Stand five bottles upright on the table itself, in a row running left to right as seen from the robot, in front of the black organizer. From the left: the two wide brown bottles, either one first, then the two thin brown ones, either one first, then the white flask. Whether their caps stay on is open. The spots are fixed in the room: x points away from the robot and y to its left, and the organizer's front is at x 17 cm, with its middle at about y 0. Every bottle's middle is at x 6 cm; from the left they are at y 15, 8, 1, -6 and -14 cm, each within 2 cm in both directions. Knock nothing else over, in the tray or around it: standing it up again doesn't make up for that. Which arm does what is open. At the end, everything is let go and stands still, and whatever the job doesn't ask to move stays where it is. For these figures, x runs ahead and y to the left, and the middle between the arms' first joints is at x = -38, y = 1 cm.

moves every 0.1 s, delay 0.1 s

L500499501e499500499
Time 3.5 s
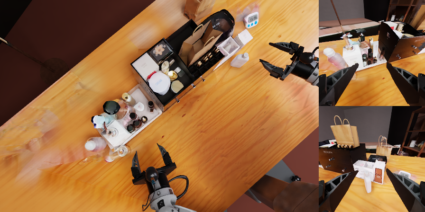C581 R600688331421528555558501582082e674681219 L486688240469556577592497539083e571683157

L499498505501501502500e497499497
L498496509501501504500e495499494
L498496513501501505500e493498492
L499495517502502506500e490497489
L500495518502502505500e488496487
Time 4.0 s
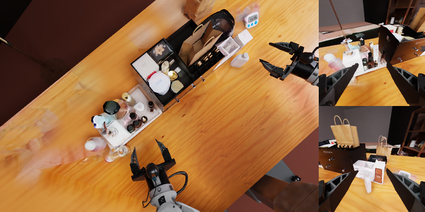C581 R600688331421528555558501582082e674681219 L485685245466552579592502538083e568682154

L500497519502501505500e486495485
L501499520503501505500e486495484
L504503518503500503500e486494484
L504507515502499501500e485493483
L505511513501498500500e484492484
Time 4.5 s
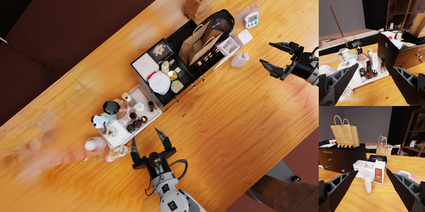C581 R600688331421528555558501582082e674681219 L485683255462543582592506539083e562680147

L504516509500497498500e485491484
L505520505499497497500e486491485
L503522501498495497500e487491486
L504524498497495496500e489491487
L504524495497496496500e490492489
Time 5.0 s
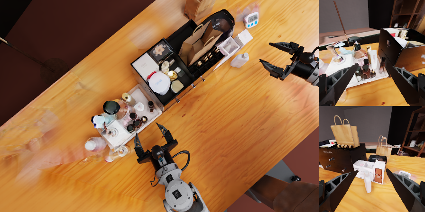C581 R600688331421528555558501582082e674681219 L486691258457545579588502547083e555676140

L502522494497496497500e492493491
L502518494497497497500e494495494
L502511496498498498500e496497496
L500505498e498499498
L501503499
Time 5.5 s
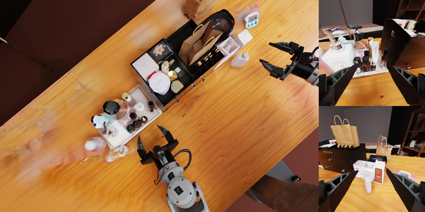C581 R600688331421528555558501582082e674681219 L487698256455549574585499552083e552673136

hold
hold
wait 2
L497503502499495500460
L493505504499489500460
L494505509501486500462
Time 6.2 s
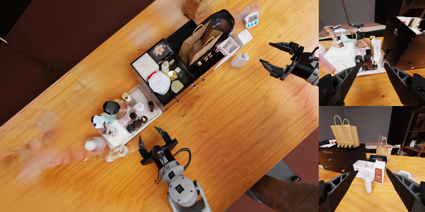C581 R600688331421528555558501582082e674681219 L485700256450550571582501557059e553674138

L493505510501485500480
L493506511501485499492
L492505511501485499500
L490507513502488499500
L488509515502491500500
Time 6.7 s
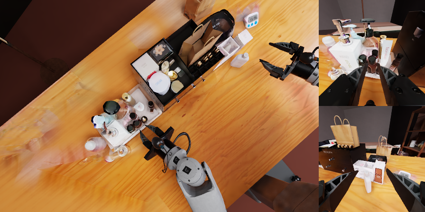C581 R600688331421528555558501582082e674681219 L480704259433550555563501577031e561681153

L486509512500495500500
L488508513
L490504509
L493503507
L497501505500500500470
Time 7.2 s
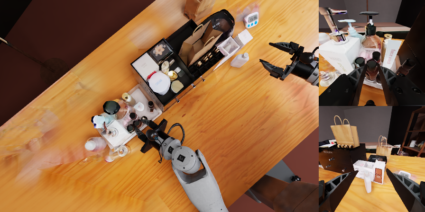C581 R600688331421528555558501582082e674681219 L475708264430550551558500581031e560681161

L499499502500500500470
L500499501501500500474
L500499501501500500474
L500499501500500500474
L502487499
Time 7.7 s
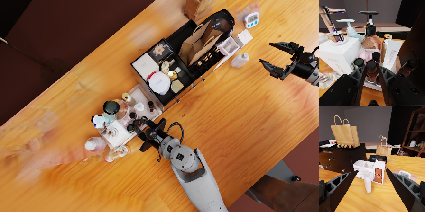C581 R600688331421528555558501582082e674681219 L474708265430550551558500581027e560681162

L503475496
L504458494
L506451492
L506447493
L506450493e494498503
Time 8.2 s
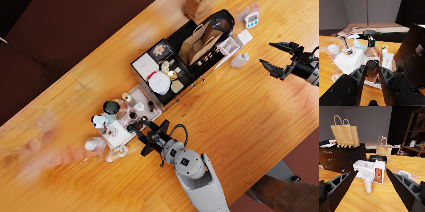C581 R600688331421528555558501582082e674681219 L477692262430551550559501581027e560681162

L503469496e493498500
L499487500
hold
hold
L513498493500504500490
L527497487500508500490
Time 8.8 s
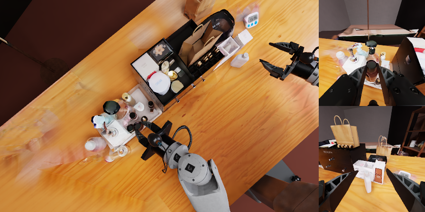C581 R600688331421528555558501582082e674681219 L479682260430550551559500580027e559681162

L522500488500506500490
L524504493500506500490e497496471
L531505496500508500490e495494468
L535507496499509501490
L535510502499508500490
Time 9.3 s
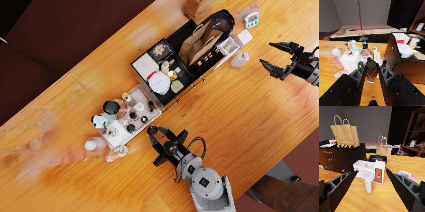C581 R600688331421528555558501582082e674681219 L493682257438550561569499572027e560680148

L534513508499508500490
L534512511500508500490e492494486
L533513510500507500490e490493487
L533513510499507501490
L533513511499507500490
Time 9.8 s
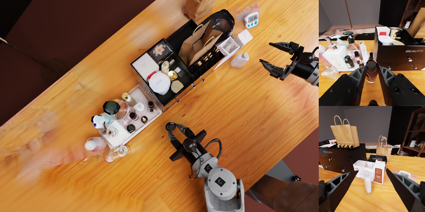C581 R600688331421528555558501582082e674681219 L510688261446550568578500562027e559678141

L532514511500506500490
L531516510500505500490
L533518509499505499490
L533518509500504499490
L530517508500503500490e504501501
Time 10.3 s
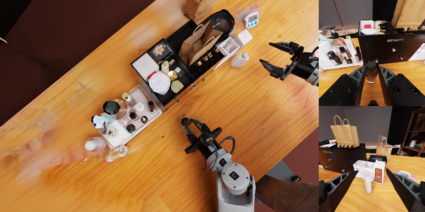C581 R600688331421528555558501582082e674681219 L526696266453550573584500554027e561678140

L525517506e503501501
L516510504500502500490
L507511502
L501513500
L500515499
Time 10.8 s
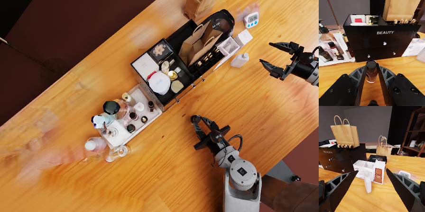C581 R600688331421528555558501582082e674681219 L535702269455549574585500552027e562678141

L501512500
L501509500
L501507499
L500507499
L500508500
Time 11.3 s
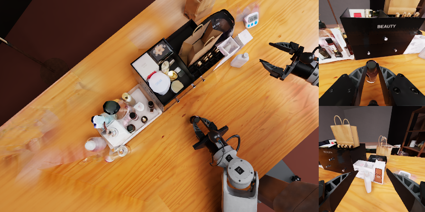C581 R600688331421528555558501582082e674681219 L535707268455550574585500552027e562678140

L500507500
L501505500
L501503500500500500514
L501502500500500500513
L501501500500500500510
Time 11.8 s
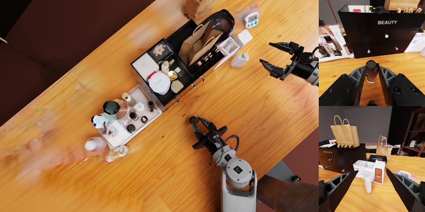C581 R600688331421528555558501582082e674681219 L535710268455550574585500552033e562678140

hold
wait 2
L503490496
L505480492
L500473491
L495474491500498500500
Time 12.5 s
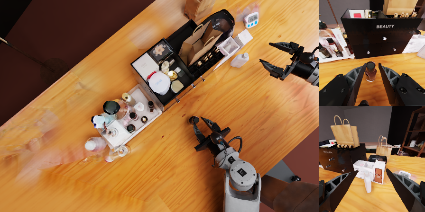C581 R600688331421528555558501582082e674681219 L536705266455550574586500552038e562678139

L481478496499495499500
L470483501499494498500
L466483503500494499500
L465488502499493499495
L463494502499493499495
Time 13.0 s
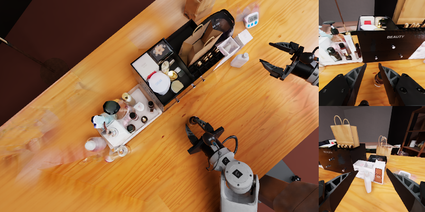C581 R600688331421528555558501582082e674681219 L525697265451554569581500558038e562679142

L462495503499493499500
L462497502498493499500
L461496502499492499500e483498517
L461497502499492498500e480497516
L460497502498493499500
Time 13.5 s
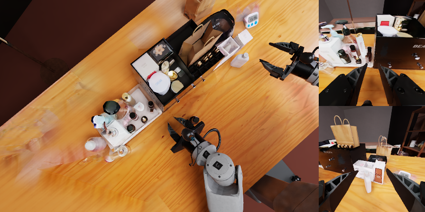C581 R600688331421528555558501582082e674681219 L507697266445558560573499568034e558680151

L460497502499493499500
L462498503499493499500
L464499503498493498500e481493517
L468499503499493497500e480492516
L472497502499494499500
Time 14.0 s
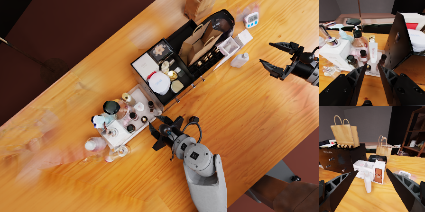C581 R600688331421528555558501582082e674681219 L489698267440562550564499577034e551678160

L478498501499495499500
L484499502499497499500
L487501502499496498500e487493509
L490502503498495497500e487492510
L491501502498496498500
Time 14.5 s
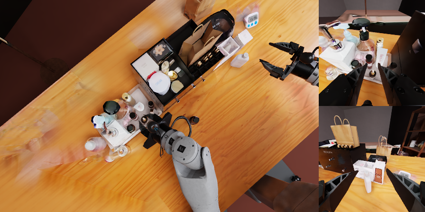C581 R600688331421528555558501582082e674681219 L480699267439566543557500582034e546675166

L493500503499497498500
L494501503499497497500
L494500502499497498500e490493507
L494500502499497498500e487492505
L493500501498498499500
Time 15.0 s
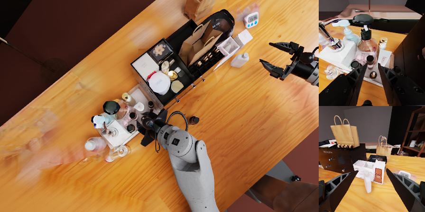C581 R600688331421528555558501582082e674681219 L478701268439570538553499585034e543673170

L495499501
hold
hold
hold
L495505504
L489512507
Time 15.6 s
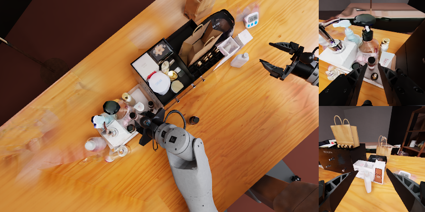C581 R600688331421528555558501582082e674681219 L476701269439571536551500586034e541672172

L486514506
L486512505
L489508504
L492505502e491494501
L495502501500499500466e493495499
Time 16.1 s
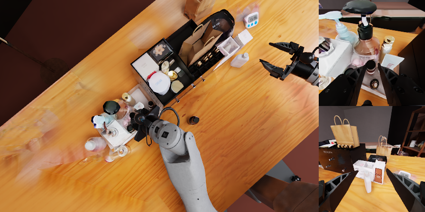C581 R600688331421528555558501582082e674681219 L471708272440571536551500586034e539670174

L496499499500500501466
L498498499500500501477
L499499499500500500477
L499499500500500500477
L499487499
L498474499
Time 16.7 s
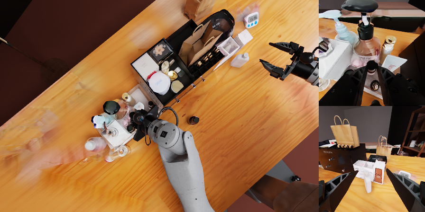C581 R600688331421528555558501582082e674681219 L470708272440571536551500586024e537669174

L496458500
L496449500
L496446501
L497448502e484485506
L498469502e486488501
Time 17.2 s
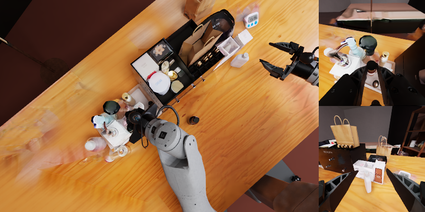C581 R600688331421528555558501582082e674681219 L470687271440572535551500586024e535667177

L496486500
hold
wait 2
L511499490500502500490
L523499480500505500490
L519501482500504500490e494500470
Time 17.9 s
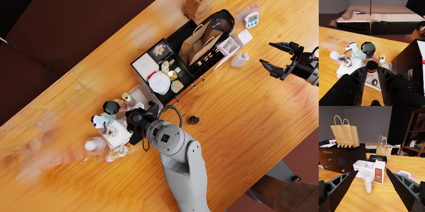C581 R600688331421528555558501582082e674681219 L472681269440571538553500585024e532665174

L519502481500504500490e490495467
L522499477499505502490
L527500476499505501490
L516501485500503500490e491490475
L519502493500505500490e486485477
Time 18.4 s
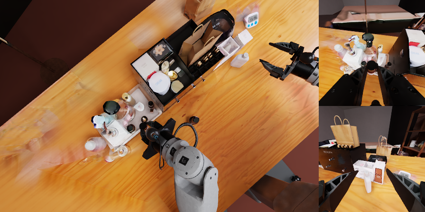C581 R600688331421528555558501582082e674681219 L484681259444571543560499580024e531665159

L527501495499508501490
L535502497500510500490
L534506505500510500490e495492490
L532508514499510500490e492492500
L530505518499510500490
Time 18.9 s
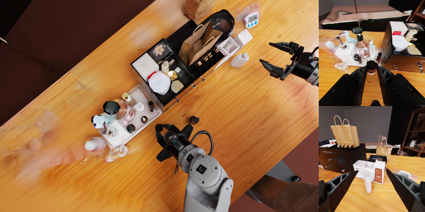C581 R600688331421528555558501582082e674681219 L499682259450571551571500570024e528661151

L518501512500506500490
L519502514501506500490
L525503519501508500490e495496510
L531505522500509499490e494496513
L516502513500505501490
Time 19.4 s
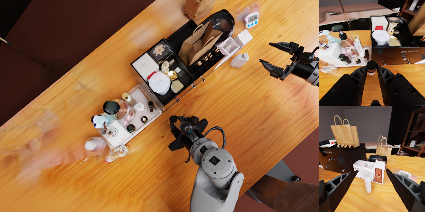C581 R600688331421528555558501582082e674681219 L512685267458571557580500560024e527661155

L517502514501506500490
L525505518500508500490
L530506521500509500490
L519503514501506500490e495495510
L517502514500506500490e493493510
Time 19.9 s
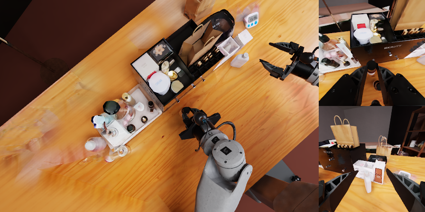C581 R600688331421528555558501582082e674681219 L524687275466571562587500549024e527661161

L521503518500508501490
L530504522501509499490
L519503513500506499490
L518503513500506500490e497496512
L524505517500508501490e497495516
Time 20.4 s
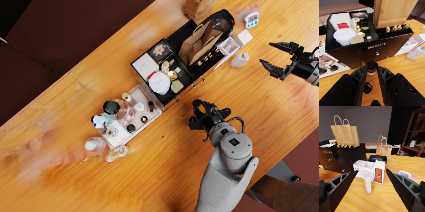C581 R600688331421528555558501582082e674681219 L535689283474571566593500537024e526661167

L530506520500509501490
L518502513501505500490
L520505509501505499490
L527510509500506500490
L534514509500507500490e503500514
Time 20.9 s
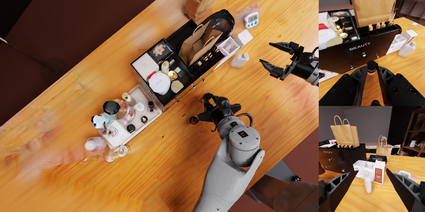C581 R600688331421528555558501582082e674681219 L546693289481570569597500526024e527660173

L521508506500505500490e498496509
L518508502500504500490
L523511500500503500490
L527515498499504500490
L519511499
